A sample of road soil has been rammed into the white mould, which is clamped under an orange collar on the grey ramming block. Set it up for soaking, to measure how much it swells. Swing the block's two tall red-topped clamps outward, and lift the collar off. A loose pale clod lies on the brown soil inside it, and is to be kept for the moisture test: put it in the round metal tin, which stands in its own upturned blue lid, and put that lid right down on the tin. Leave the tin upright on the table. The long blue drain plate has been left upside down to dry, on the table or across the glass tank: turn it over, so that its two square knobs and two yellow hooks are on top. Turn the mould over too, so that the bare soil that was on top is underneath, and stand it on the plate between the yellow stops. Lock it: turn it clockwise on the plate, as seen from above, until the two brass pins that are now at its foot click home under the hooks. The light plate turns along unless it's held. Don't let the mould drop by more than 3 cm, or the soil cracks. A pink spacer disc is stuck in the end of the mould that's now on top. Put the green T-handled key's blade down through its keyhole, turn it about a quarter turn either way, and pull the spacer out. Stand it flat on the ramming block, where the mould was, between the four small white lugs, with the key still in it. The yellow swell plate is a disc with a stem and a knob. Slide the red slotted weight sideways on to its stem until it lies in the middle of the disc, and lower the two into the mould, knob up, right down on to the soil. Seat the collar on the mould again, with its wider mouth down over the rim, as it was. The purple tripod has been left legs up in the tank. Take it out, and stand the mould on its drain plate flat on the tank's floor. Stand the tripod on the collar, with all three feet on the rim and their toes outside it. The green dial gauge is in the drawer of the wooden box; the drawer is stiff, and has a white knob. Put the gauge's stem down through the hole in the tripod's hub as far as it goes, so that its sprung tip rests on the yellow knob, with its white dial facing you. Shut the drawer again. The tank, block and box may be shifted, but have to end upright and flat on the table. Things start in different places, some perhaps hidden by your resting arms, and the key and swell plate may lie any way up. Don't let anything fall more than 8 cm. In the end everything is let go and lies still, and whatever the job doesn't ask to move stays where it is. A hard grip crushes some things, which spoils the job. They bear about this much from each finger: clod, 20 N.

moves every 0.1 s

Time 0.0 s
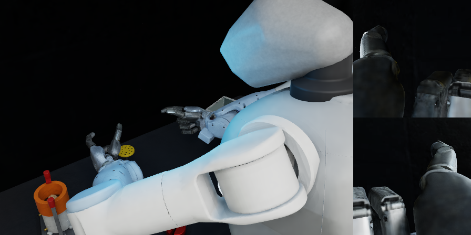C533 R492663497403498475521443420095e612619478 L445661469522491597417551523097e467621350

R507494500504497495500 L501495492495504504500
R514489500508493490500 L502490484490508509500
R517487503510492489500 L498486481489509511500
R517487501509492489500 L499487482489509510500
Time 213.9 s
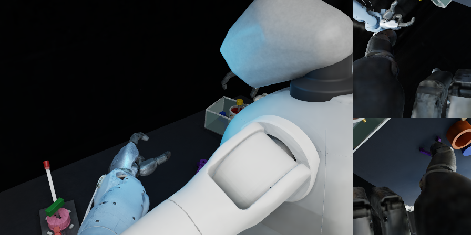C533 R559645515489599487584502446092e654595470 L486643425563540566428497570075e472601302

hold
R494514489500498498500e498502502
R480548459501492494500e491509506
R467579418502484493500e484519509
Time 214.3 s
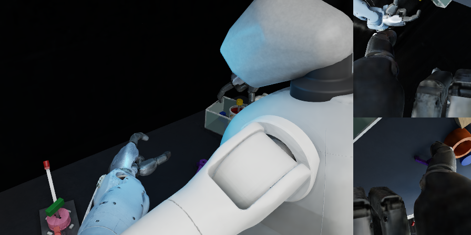C533 R556654507494599488586499450092e652597471 L486643425563540566428497570075e472601302

R465587381501479496500e481526508
R474570363498479501500e481529506
R485543372494483505500e485527502
R493519415494490505500e491518500
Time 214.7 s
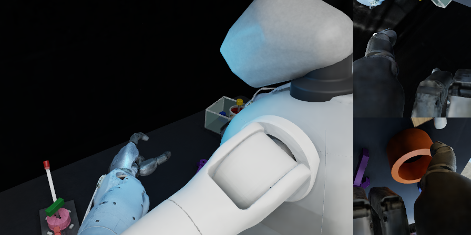C533 R544684451497599484597500478092e645608473 L486643425563540566428497570075e472601302

R498505466498496502500e496507500
R500500494
hold
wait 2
R499506499
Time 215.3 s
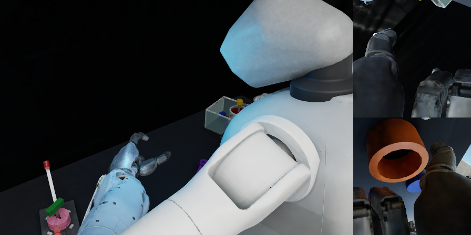C533 R544685446496599483598500480092e644610473 L486643425563540566428497570075e472601302

R497512498
R497510497
R499510498
R499513500
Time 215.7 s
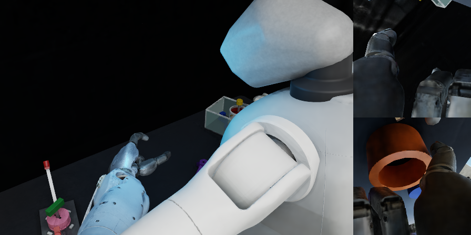C533 R543690446496599483598500480092e642612473 L486643425563540566428497570075e472601302

R500514500
R500510499
R500505499499500500474
R499501500499500500474
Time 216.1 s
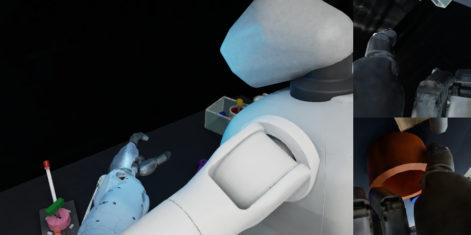C533 R543693446496598483598500480084e641613473 L486643425563540566428497570075e472601302

R500500500500500500487
R500500500500500500487
R500500500500500500487
R501481505500502500490
R503461510500503500490
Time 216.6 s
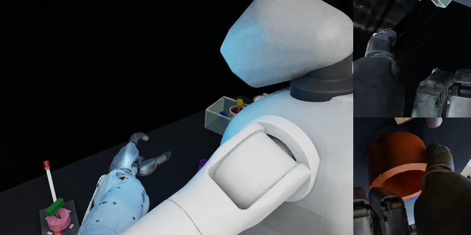C533 R544687447496598483598500478084e643611473 L486643425563540566428497570075e472601302

R506460524500507500490
R509466534500510500490
R510468538501511500490
R511467538501510500490
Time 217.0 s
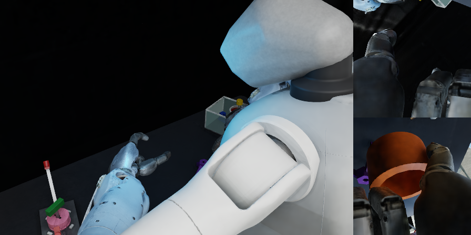C533 R547672461494598484593500464084e651602471 L486643425563540566428497570075e472601302

R511467538500510500490
R510467538500511501490
R510467538501511501490
R511468538501511500490
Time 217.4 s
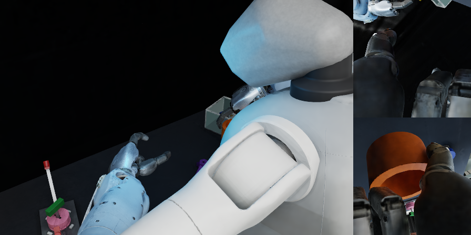C533 R552658477491598485587500450084e658595467 L486643425563540566428497570075e472601302

R506482522500506500490
R501495506
hold
hold
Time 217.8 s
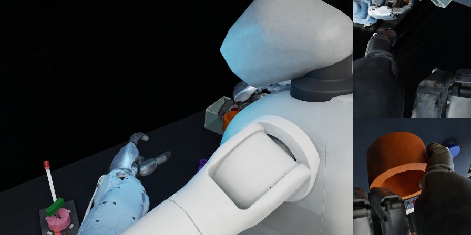C533 R553656480490598485585500447084e659594466 L486643425563540566428497570075e472601302

hold
R500500506500501500490e499500501
R502500523501504499490e498501502
R506500544501508499490e496503504
R510499560501511499490e494504505
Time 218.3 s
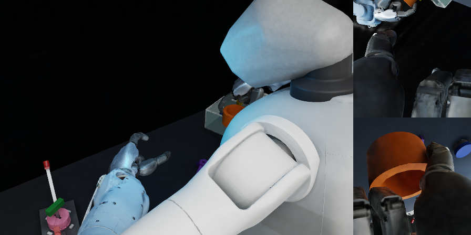C533 R554656494490599487580500440084e657595467 L486643425563540566428497570075e472601302

R514498568501512499490e493505506
R518496569500513500490e492505506
R521495564499513500490e492505506
R521495554499512500490e493505505
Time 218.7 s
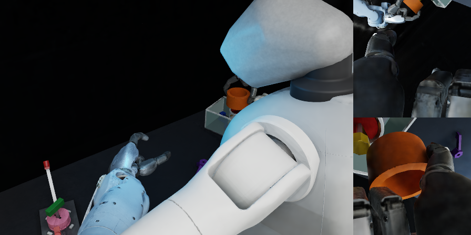C533 R562654522488599489567499426084e654597469 L486643425563540566428497570075e472601302

R518496541499510501490e495504504
R511498524499506501490e497502502
R504500508e499501501
hold
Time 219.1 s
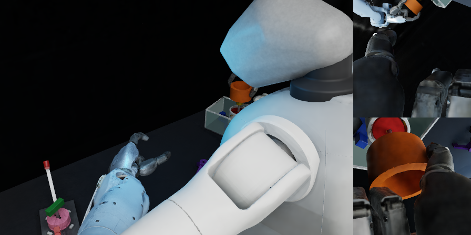C533 R566653531487598489561499421084e653598470 L486643425563540566428497570075e472601302

hold
hold
hold
R499503500e499500501
R498513500e497500502
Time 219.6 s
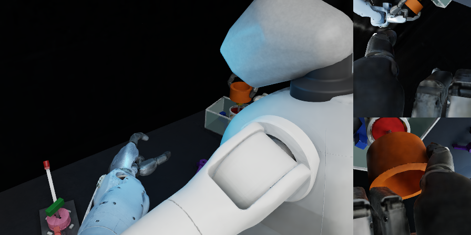C533 R566655531487598489561499421084e653598470 L486643425563540566428497570075e472601302

R498522500e496500503
R500526500e495499504
R501523501e495499504
R501515501e496499503
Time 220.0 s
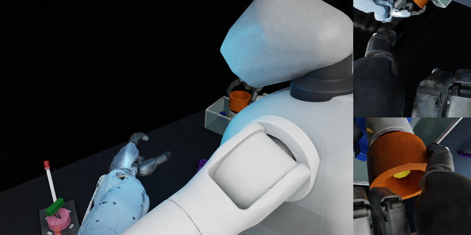C533 R566664531487598489561499421084e651597472 L486643425563540566428497570075e472601302

R500506500e498499501
hold
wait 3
R500501500
R500503500
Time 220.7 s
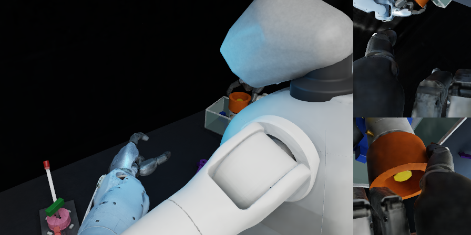C533 R566666531487598489561499421084e651597472 L486643425563540566428497570075e472601302

R500504500
R500504500
R500504500
R501504500
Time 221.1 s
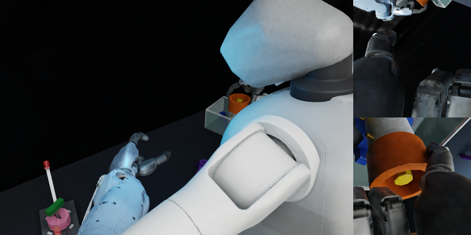C533 R566667531487598489561499421084e650598472 L486643425563540566428497570075e472601302

R501503500
R500503500
R500504501
R500504501
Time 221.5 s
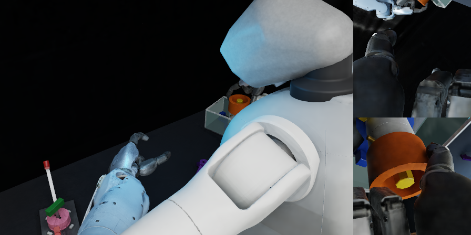C533 R566668531487598489561499421084e650598472 L486643425563540566428497570075e472601302

R500504500
R500504500
R500504500
R501504500
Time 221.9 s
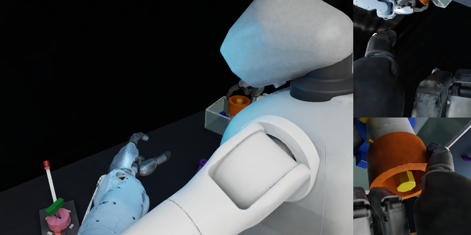C533 R566669531486598489561500421084e650598472 L486643425563540566428497570075e472601302

R501504499
R500500500
hold
hold
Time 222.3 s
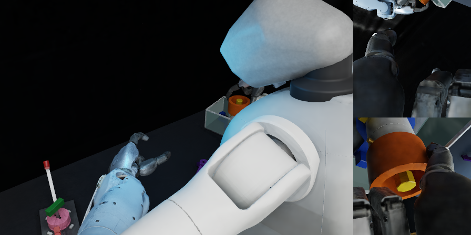C533 R566669531486598489561500421084e650598472 L486643425563540566428497570075e472601302

hold
hold
R500501500500500500515
R500501500500500500515
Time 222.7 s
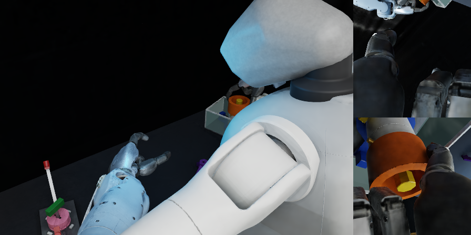C533 R566670531486598489561499421088e650598472 L486643425563540566428497570075e472601302

R500501500500500500509
hold
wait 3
R500480500
R500460500
